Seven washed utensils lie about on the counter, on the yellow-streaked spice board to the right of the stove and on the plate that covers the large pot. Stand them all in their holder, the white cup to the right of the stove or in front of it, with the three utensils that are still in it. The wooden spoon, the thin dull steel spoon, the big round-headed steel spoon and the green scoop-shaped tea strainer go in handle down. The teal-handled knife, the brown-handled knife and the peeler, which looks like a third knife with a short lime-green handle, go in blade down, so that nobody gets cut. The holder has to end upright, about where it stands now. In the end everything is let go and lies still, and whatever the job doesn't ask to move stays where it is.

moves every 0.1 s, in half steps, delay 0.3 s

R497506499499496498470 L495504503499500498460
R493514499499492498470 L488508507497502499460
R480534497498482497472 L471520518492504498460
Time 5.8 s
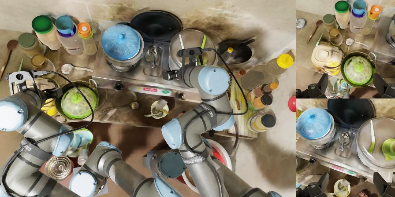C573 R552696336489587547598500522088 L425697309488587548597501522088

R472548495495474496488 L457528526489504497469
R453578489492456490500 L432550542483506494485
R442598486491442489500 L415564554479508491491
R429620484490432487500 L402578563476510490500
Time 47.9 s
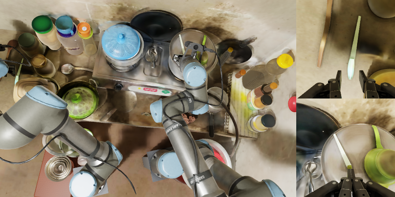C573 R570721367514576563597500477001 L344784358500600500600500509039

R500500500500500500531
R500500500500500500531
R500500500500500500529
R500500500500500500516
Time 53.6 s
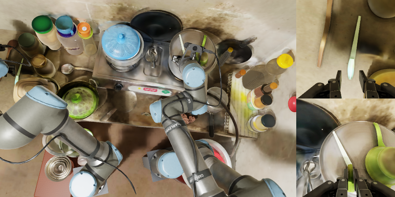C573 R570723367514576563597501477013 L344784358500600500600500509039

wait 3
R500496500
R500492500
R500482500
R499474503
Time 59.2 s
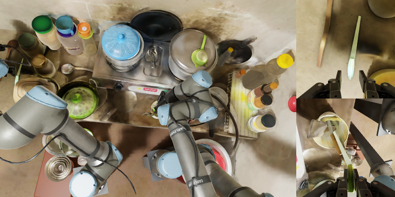C573 R538751305454585476511479403013 L344784358500600500600500509039

R505516502
R505516502
R505516502
R505516504
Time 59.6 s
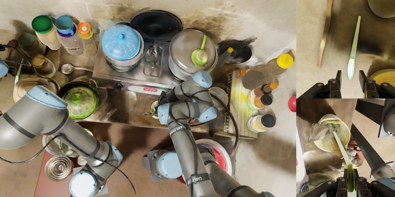C573 R539754306454585476511478403013 L344784358500600500600500509039

R505516504
R506516503
R505516502
R505516502
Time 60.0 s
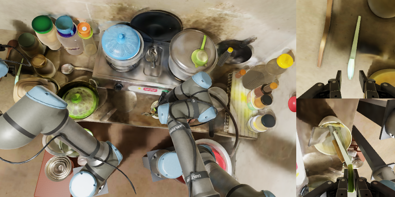C573 R540757307454585476511479403013 L344784358500600500600500509039

R505516502
R506516503
R506516503
R505516504
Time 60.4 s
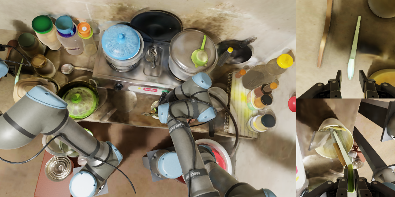C573 R541759307454585476511478403013 L344784358500600500600500509039

R505516502
R505516502
R505516502
R505516504
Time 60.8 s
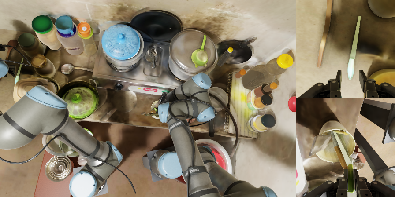C573 R542762308454585476511479403013 L344784358500600500600500509039

R505516504
R504510503
R502504499
hold
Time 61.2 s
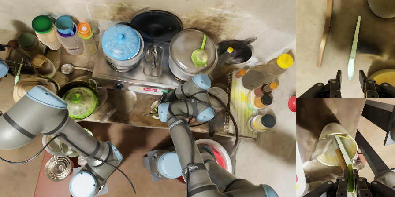C573 R543765308454585476511478403013 L344784358500600500600500509039

hold
hold
hold
R500500500500500500520
